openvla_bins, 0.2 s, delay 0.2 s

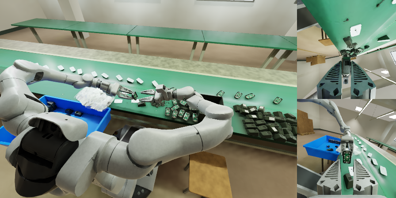R -52 -21 869, -90 3 43, 20 -84 50, 54. L -125 -25 894, 94 32 14, 21 -83 52, 36. Camera 751, 1 -70 -71

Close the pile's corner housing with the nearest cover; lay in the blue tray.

135 130 132 140 132 103 117 128 128 129 105 114 118 53
